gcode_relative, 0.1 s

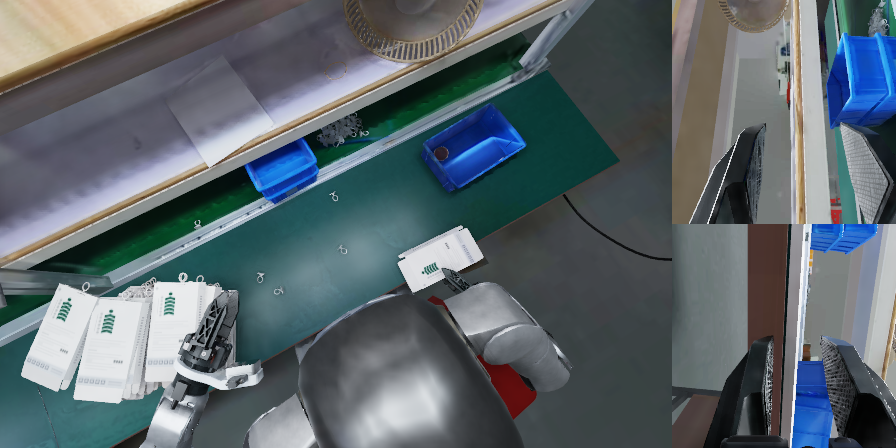R 34 -229 7, 95 28 -12, 11 3 99, 25. L 185 145 235, 64 -77 0, 0 1 -100, 41. Camera 112 7 717, 19 -11 -97, -50 -87 0

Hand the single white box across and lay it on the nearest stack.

T1 G91 G1 X0.0 Y0.0 Z0.0 A0.0 B0.1 C0.2 S0.0
T2 G91 G1 X0.0 Y0.0 Z0.0 A0.0 B0.0 C0.0 S40.2
